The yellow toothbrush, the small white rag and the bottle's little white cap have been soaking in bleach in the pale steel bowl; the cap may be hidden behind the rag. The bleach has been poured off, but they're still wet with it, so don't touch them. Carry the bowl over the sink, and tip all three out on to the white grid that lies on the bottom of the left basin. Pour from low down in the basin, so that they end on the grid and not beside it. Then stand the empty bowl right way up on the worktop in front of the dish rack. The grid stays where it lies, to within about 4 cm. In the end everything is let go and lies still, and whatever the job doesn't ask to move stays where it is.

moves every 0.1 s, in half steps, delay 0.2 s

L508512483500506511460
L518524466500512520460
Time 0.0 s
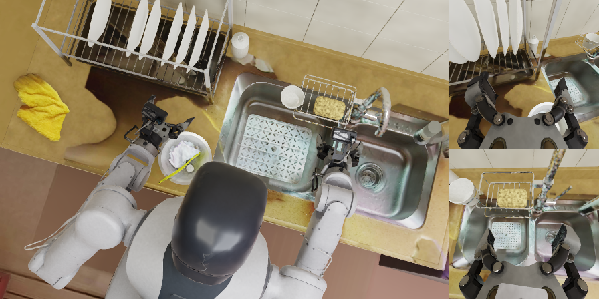C581 R583914324519558580597499477121e550908204 L463907346548528583587499450121e385882230

L524534450500516524460
L525538443500518529460
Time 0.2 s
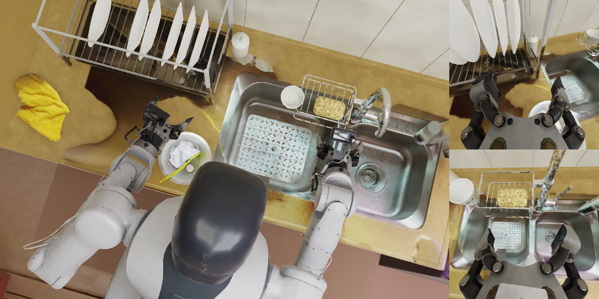C581 R583914324519558580597499477121e550908204 L464908344549530582585504448099e385881230

L525542438500520530460
L524540437500520530469
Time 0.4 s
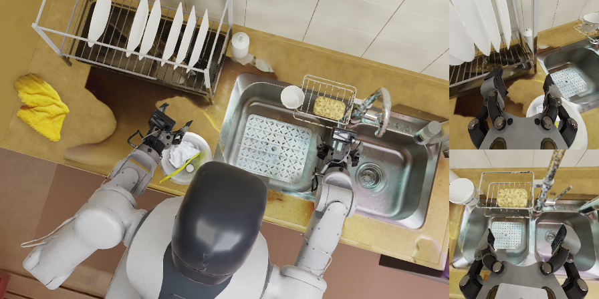C581 R583914324519558580597499477121e550908204 L466912339550534580581512443070e382879230

L514526459499512518485
L514522459499514518495
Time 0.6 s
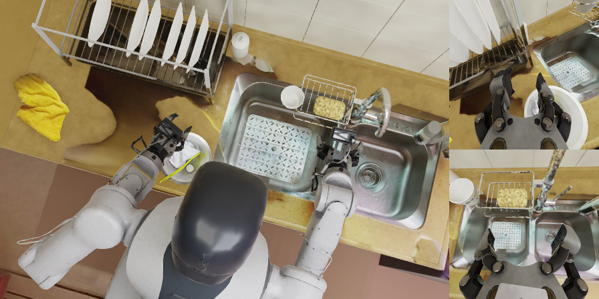C581 R583914324519558580597499477121e550908204 L468916333551540576575522438041e380876230

L513530446501518526500
L513524455499514518500
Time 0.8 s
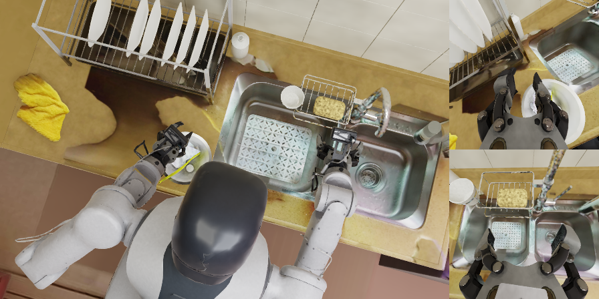C581 R583914324519558580597499477121e550908204 L470919329552543574571527435032e378875231

L510526454499514518500
L510530443500518524500
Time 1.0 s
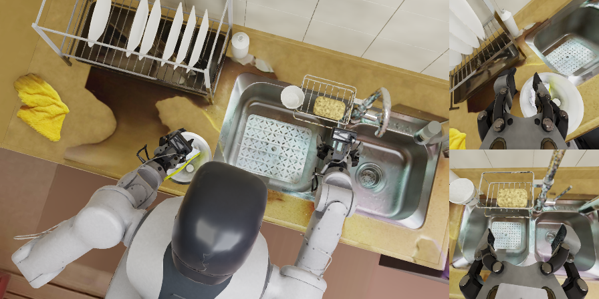C581 R583914324519558580597499477121e550908204 L471921324552547571564533431032e377873232

L509524452499514518500
L507522451499512518500
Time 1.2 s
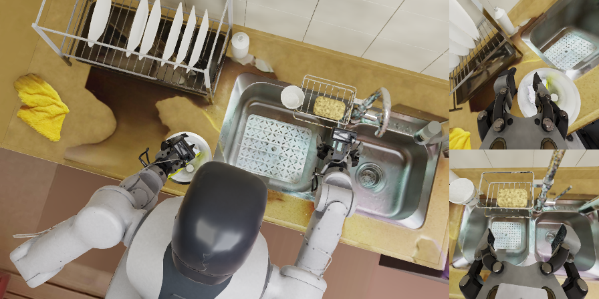C581 R583914324519558580597499477121e550908204 L472924320552551569558538428032e376872232

L504528439500516524500
L506522449498514516500
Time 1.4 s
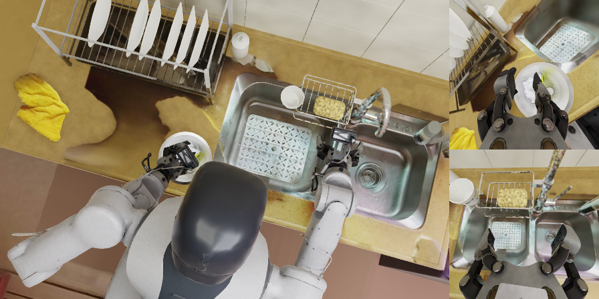C581 R583914324519558580597499477121e550908204 L472926315551554567552542426032e375871232

L504520450498514516500
L500522445498516521500
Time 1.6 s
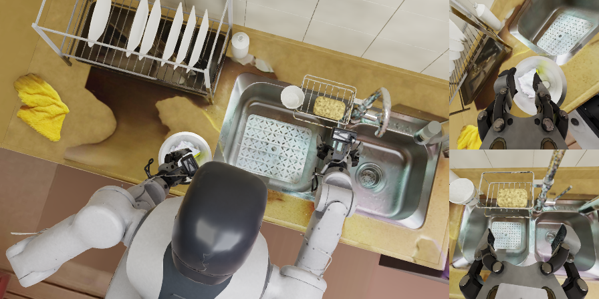C581 R583914324519558580597499477121e550908204 L473929309550558564544546423032e374870232

L501520443497514519500
L501510469498508510500
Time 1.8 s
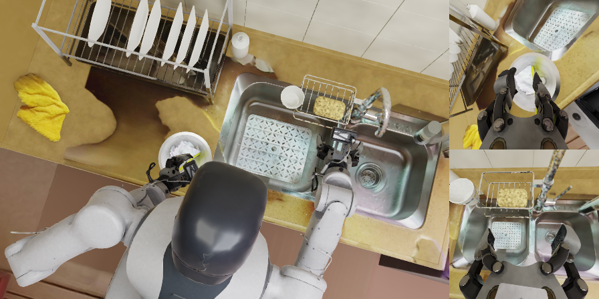C581 R583914324519558580597499477121e550908204 L473931305549561561537549421032e373869232

L501506473497506508500
L499506472500506509500
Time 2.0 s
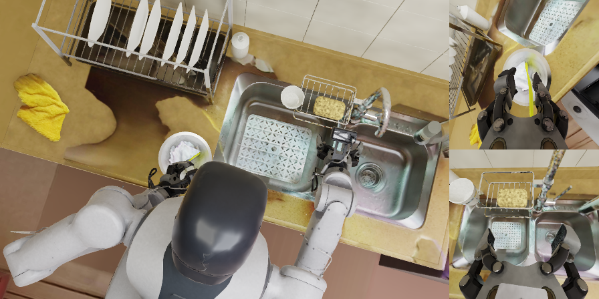C581 R583914324519558580597499477121e550908204 L473933300548565559531550419032e372868232

L501506469500508509500
L499506474497506508500
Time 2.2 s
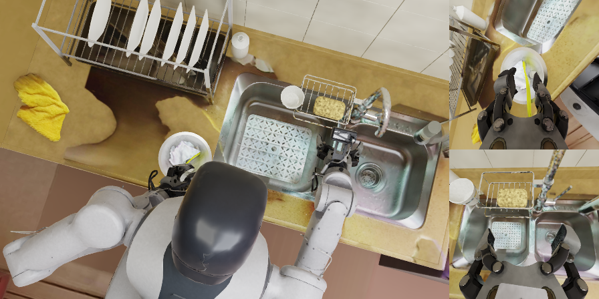C581 R583914324519558580597499477121e550908204 L473933298547566558528551419032e372867232

L500502480498504505500
L501502482501504506500
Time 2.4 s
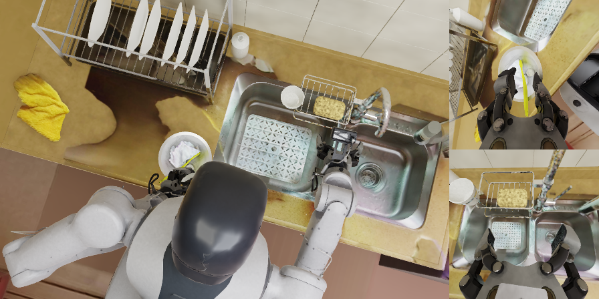C581 R583914324519558580597499477121e550908204 L473934295547568557525552418032e372867232

L501504482499504507500
L501504482498504505500
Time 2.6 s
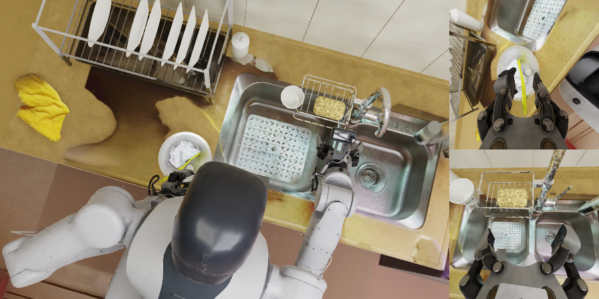C581 R583914324519558580597499477121e550908204 L472934293546569556522552418032e372866232

L500502485500504504500
L500502489
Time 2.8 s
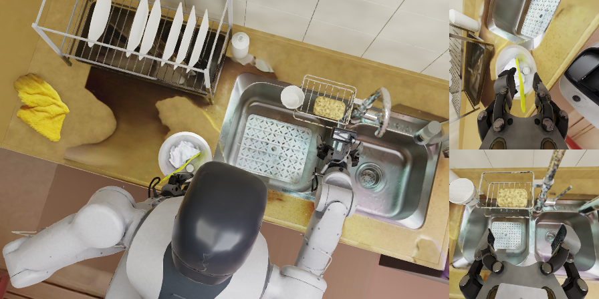C581 R583914324519558580597499477121e550908204 L472935292545570555520552417032e372866232

L499500494
hold
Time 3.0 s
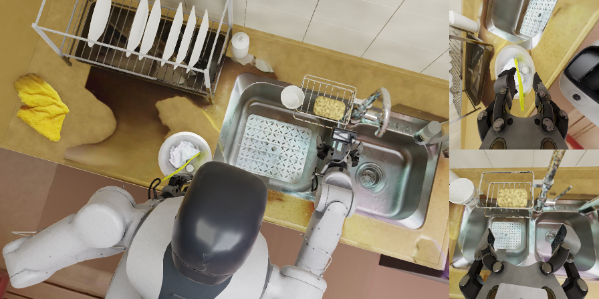C581 R583914324519558580597499477121e550908204 L472935291545571555518553417032e372866231

hold
hold
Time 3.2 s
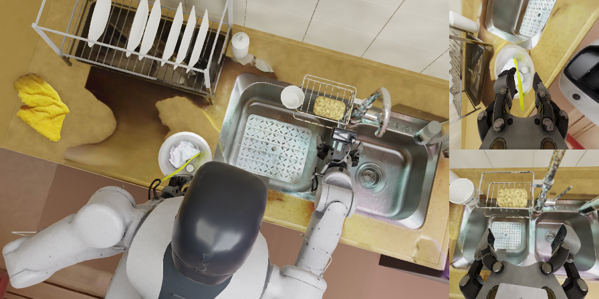C581 R583914324519558580597499477121e550908204 L472935290545571555518553417032e372866231

hold
L504530494499498498500
L509560490499496498500
L507550490
L505534506500498500494
